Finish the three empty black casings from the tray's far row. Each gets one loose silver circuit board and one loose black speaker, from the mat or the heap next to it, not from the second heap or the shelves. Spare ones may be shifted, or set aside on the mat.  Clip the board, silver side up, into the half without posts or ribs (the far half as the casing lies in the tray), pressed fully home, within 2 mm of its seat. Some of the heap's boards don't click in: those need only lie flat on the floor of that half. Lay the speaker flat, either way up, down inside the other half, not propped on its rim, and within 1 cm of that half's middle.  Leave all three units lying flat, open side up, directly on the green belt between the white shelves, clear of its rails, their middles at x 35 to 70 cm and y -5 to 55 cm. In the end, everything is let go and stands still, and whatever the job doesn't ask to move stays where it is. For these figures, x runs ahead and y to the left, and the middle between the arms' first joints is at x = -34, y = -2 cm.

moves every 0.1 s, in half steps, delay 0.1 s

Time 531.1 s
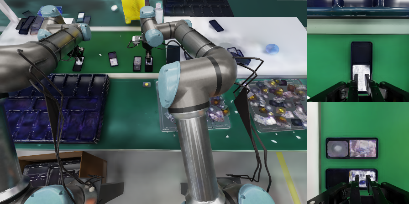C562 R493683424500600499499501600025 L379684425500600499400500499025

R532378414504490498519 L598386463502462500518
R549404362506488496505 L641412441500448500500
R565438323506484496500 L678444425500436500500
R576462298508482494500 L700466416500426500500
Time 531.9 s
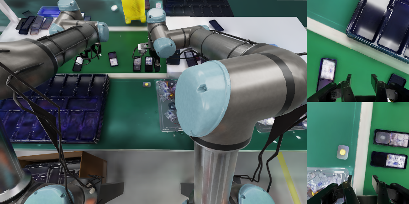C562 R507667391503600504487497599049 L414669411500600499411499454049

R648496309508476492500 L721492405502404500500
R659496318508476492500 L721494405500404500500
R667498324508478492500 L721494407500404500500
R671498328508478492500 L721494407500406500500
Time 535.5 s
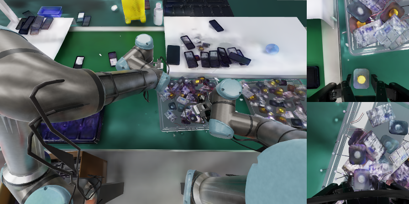C562 R566681330502599516463486592049 L491686378500600500495500400049

hold
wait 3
R498498500500500500460 L502500500500500500460
R498498500500500500460 L502500500500500500460
R498498500500500500460 L502500500500500500460
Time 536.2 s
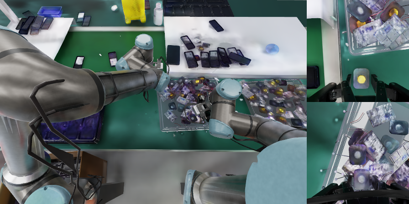C562 R566681330502599515463486592049 L491686378499600500495500400049

R500498500
R500498500500500500462 L502500500500500500463
R500500500500500500463 L502500500500500500463
R500486500500500500463 L502484500500500500463
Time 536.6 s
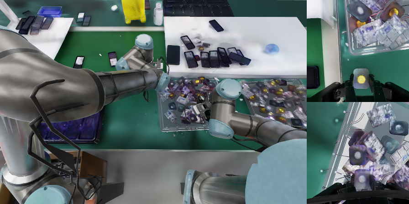C562 R565681330502599515463487592037 L491686378499600500495500400037

R500472502500500500463 L502468500
R500454502 L494426502500510500490
R502440502 L486388505502518498490
R502446502 L435386519502534498490
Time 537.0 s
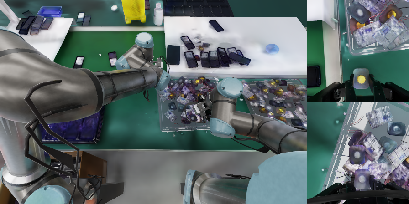C562 R565678330502599515463487592037 L491683378499600499494499400037

R502458500 L386398532502546498490
R502472500 L340428544500560500490
R500484500 L309454553500568500490
R502492500 L293474558500576500490
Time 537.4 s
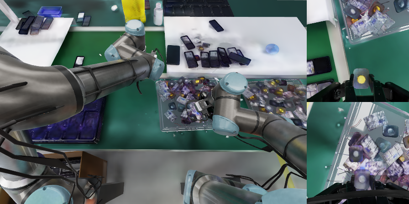C562 R565673330502599515463487592037 L480671382500600500477500403037

L283484559500582500490
L279490559500588500490
L277494559500592500490
L275496559500594500490
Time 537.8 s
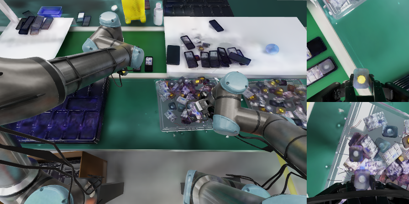C562 R565672330502599515463487592037 L458669388500600500450499413036

L275500559500594500490
L275500559500594500490
L273500559500592500490
L273500559500588500490
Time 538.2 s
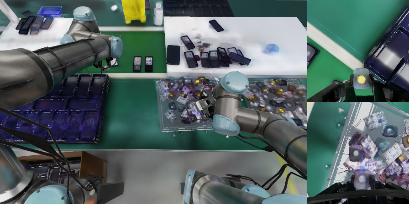C562 R566672330502599515463487592037 L428668396500600500418500443036

L273500559500584500490
L275508559500578500490
L277514557500572500490
L311544547500560500490
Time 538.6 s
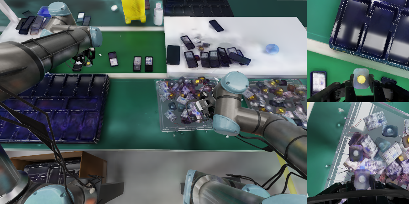C562 R566672330502599515463487592037 L401669404500600500403500476037

L346572538500548500490
L395580525500532500490
L435580515500520500490
L464564508500510500490
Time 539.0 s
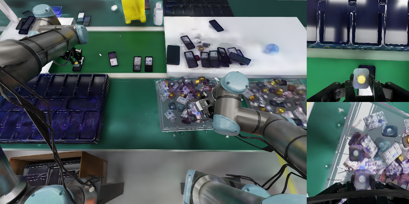C562 R566672330502599515463486592037 L382675409500600500400500497037

L480548503
L490532502
L494522500
L496514498
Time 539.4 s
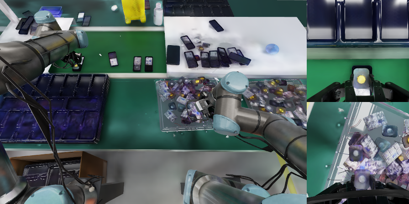C562 R566672330502599515463486592037 L379682410500600500400500500037

L496508498
L496504498
L496502498
hold
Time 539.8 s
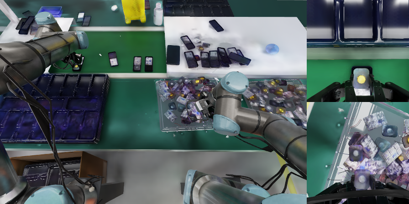C562 R566672330502599515463486592037 L379683409500600500400500500037

hold
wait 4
R494482506 L502500500500500500540
R485464511 L502500500500500500540
R450458548500488498490 L502500500500500500540
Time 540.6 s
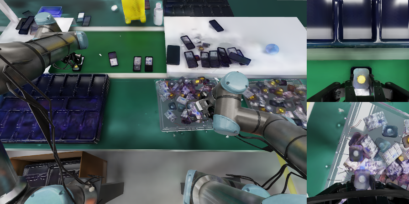C562 R565671330502599515463487592037 L378683409500600500400500500037

R414460580498476498490 L502500502500500500540
R376472612496460496490 L500500500500500500540
R351484635494448496490 L500500500500500500530
R334492648492436496490 L500480500500500500514
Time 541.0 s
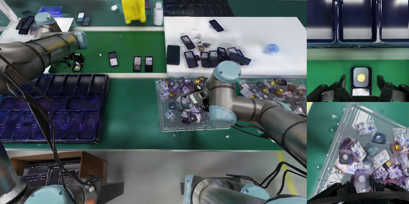C562 R557667338501599515455488588037 L378683409500600500400500500075

R324496655490428496490 L500462500500500500511
R320500659490420496490 L500418498500500500507
R318502659490416496490 L500376496
R320502663488412495490 L501360486
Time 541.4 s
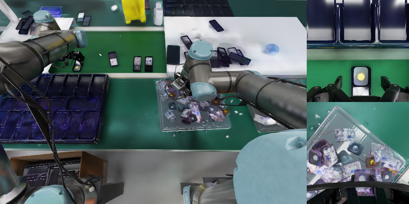C562 R539666354500599512435491575037 L378681409500600499400500500087

R324502665488410495490 L501352476
R331502674488412493490 L501376474
R339502680490414494490 L499400472
R352508689490420496490 L499428478
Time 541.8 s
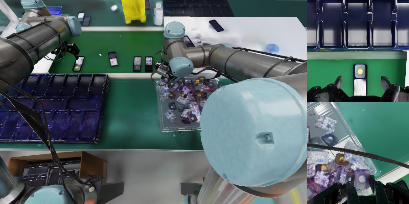C562 R516666377499600506410496543037 L379663407500600499400500500087

R366514696490424496490 L499450482
R391548673492436496490 L499466488
R413582646492446498490 L498478490
R441594599496462498490 L498486494
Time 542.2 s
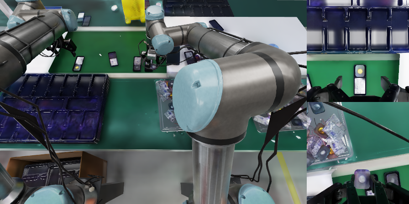C562 R499668400499600502401499513037 L379657405500600499400500500087

R465594562496476498490 L498490496
R480576535498486500490 L498494496
R491558518500494500490 L498496498
R496538510 L498496498
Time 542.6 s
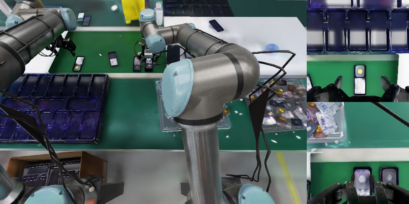C562 R494677409500600500400500501037 L379656404500600499400500500087

R498526504
R498516502
R500512500
R500508500
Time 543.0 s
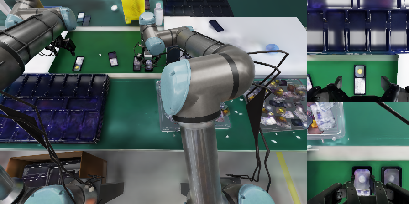C562 R494682410500600500400500500037 L379655404500600500400500500087

R500504500
hold
hold
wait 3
R500500498500500500540
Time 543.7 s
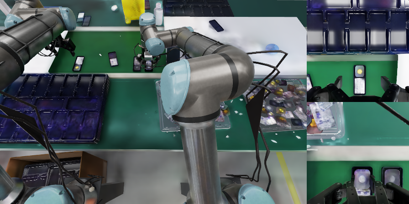C562 R493682410500600500400500499037 L378655404500600500400500500087

R500500498500500500540
R500500498500500500540
R500500500500500500540
R500498500500500500540
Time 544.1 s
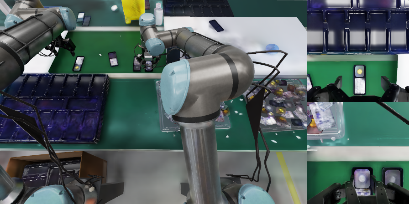C562 R494683410500600500400500499048 L378655404500600500400500500087

R500498500500500500532
R500478500500500500518
R500460500500500500511
R500416498500500500508
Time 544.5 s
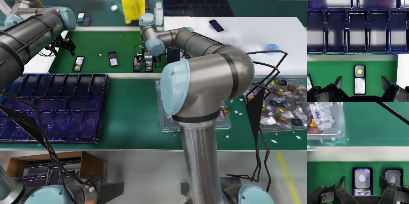C562 R494683410500600500400500499079 L378655404500600500400500500087

R498378496
R499360486
R499354478
R499376474
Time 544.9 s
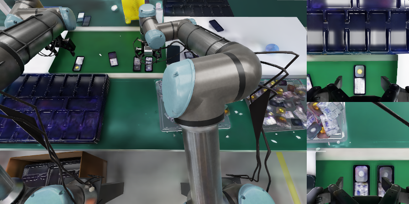C562 R494670409500600500400500499087 L378655404500600500400500500087

R499400472
R499430478
R499450482
R499468488
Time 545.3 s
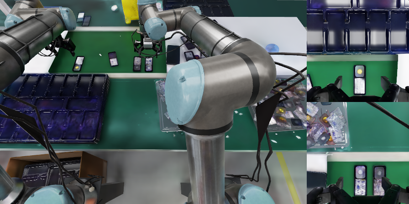C562 R494658406500600500400500499087 L378655404500600500400500500087

R500480490
R500488494
R500492496
R500496498
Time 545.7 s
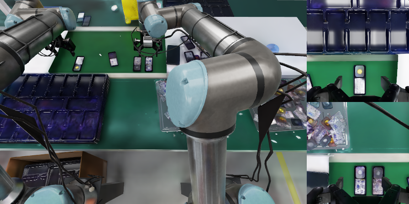C562 R494655405500600500400500499087 L378655404500600500400500500087

hold
hold
hold
hold
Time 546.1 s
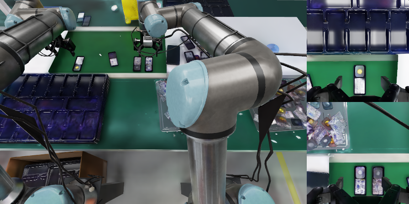C562 R494654404500600500400500499087 L379655404500600500400500500087

hold
hold
hold
hold
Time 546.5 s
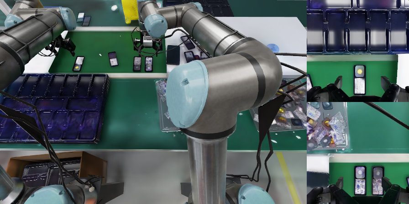C562 R494654404500600500400500499087 L379655404500600500400500500087

hold
hold
hold
hold
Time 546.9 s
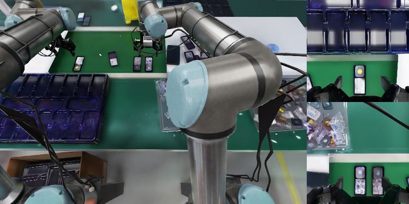C562 R494654404500600500400500499087 L379655404500600500400500500087

done
